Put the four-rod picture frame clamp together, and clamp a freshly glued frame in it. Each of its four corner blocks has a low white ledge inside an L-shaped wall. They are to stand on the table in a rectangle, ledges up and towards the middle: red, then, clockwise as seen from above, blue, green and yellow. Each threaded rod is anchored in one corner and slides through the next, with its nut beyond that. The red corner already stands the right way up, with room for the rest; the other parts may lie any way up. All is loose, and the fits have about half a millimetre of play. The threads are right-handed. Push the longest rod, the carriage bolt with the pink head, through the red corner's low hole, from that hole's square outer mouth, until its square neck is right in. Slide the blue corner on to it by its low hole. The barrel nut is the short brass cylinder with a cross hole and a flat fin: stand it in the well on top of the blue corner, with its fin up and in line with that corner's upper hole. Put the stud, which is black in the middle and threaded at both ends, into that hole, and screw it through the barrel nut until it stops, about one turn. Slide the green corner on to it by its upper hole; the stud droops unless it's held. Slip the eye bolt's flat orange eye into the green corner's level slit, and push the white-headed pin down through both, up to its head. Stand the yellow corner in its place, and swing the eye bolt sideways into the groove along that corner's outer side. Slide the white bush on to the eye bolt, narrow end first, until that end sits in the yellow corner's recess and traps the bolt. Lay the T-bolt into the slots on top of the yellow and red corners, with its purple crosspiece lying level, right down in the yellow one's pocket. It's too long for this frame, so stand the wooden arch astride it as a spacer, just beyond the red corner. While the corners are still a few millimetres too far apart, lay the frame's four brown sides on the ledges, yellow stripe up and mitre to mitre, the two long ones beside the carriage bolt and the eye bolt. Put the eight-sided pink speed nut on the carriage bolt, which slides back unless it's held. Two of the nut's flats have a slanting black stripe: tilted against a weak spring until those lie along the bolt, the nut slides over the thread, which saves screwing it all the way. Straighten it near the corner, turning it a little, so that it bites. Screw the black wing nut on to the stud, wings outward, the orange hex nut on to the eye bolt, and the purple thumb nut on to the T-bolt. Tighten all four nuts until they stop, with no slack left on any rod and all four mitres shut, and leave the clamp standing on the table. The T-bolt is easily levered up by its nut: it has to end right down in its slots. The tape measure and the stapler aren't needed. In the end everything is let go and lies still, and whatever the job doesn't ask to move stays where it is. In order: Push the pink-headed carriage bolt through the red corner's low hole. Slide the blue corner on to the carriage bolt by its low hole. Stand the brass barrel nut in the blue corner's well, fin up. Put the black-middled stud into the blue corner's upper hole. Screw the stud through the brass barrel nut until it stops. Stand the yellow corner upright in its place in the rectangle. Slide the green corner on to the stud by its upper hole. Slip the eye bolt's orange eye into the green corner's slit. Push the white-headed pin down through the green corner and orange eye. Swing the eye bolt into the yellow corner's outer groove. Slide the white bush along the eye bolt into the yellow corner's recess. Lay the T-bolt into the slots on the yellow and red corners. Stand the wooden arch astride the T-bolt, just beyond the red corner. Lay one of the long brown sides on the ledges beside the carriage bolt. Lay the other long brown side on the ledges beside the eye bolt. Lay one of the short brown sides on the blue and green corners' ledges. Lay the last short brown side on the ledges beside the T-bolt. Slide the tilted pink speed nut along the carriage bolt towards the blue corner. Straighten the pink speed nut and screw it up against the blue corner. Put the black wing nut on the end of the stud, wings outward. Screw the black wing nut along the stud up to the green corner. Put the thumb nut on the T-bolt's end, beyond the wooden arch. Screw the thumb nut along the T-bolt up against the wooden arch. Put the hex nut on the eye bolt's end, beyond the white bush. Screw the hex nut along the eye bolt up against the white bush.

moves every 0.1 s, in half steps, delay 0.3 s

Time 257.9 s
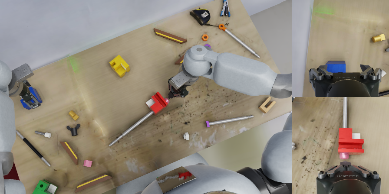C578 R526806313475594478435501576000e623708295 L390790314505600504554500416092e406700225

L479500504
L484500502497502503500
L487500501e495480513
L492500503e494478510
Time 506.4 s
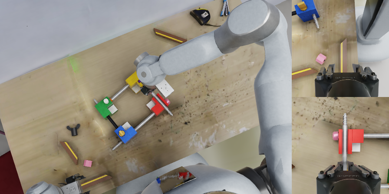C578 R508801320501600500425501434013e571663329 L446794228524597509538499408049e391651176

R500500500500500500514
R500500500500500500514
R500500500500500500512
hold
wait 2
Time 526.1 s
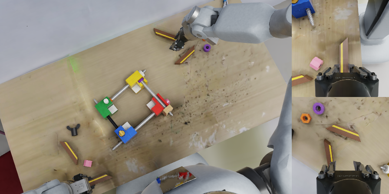C578 R530793372473595514457501410048e602656326 L449808229524597509538499408024e389657198

R499504519501498498500
R500506515498496499500
R498502516
R499502517501496498500
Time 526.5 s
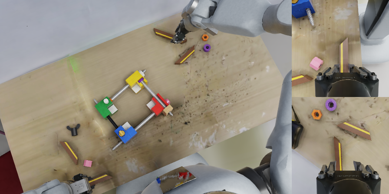C578 R531794379475596513460502409048e597656327 L449808229524597509538499408024e389657198

R497504512
R496502509498498499500
R498502510
R499502513501496498500
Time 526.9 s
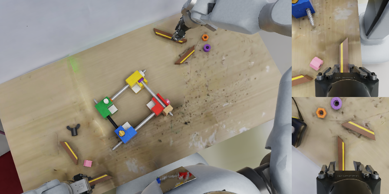C578 R531795382476596512462502408048e595657328 L449808229524597509538499408024e389657198

R499504508
R495502502
hold
hold
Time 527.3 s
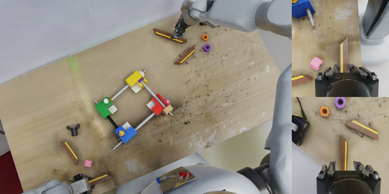C578 R531795384476597511463501407048e593658328 L449808229524597509538499408024e389657198

hold
L504466506
L510434513
L526414521500498500490
L532406526501496498490
L548420548502492496490e503492471
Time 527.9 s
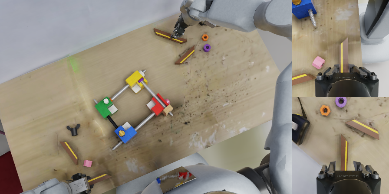C578 R531795384476597511464502407048e592658328 L449803231524597509538500408024e389655195

L556440564501488498490e496500535
L553468567501492498490
L547490560501494498490
L537500558500494500490
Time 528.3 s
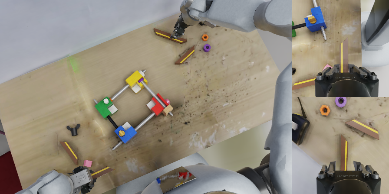C578 R531795384476597511464502407048e592658328 L455787238523597510544499410024e389651187

L523500538
L523502540502496501490e508496570
L532502550500492500490e513496590
L534500559499492502490
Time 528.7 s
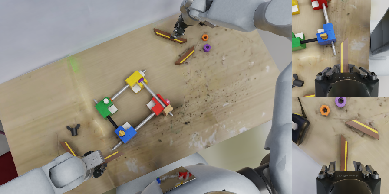C578 R531795384476597511464502407048e592658328 L464784251523597512548499412024e389652204

L522502541
L526502543500496500490
L531502552500492500490e525494575
L537500563502492501490e532488585
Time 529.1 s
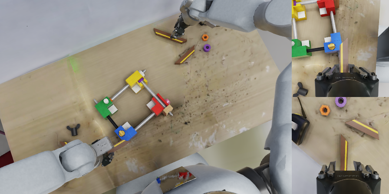C578 R531795384476597511464501407048e592658328 L470784261522597513553499415024e392653220

L519500543
L522502541500496500490
L531504552500492500490e533494563
L537500563502492501490e543488574
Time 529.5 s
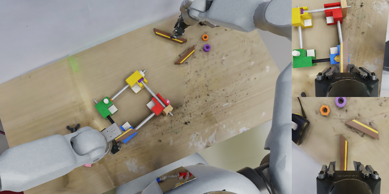C578 R531795384476597511464501407048e592658328 L476784271521597514557500418024e397653233

L519500543
L521508543500494500490
L529516546500492500490e542498556
L530516549500492500490e549490561
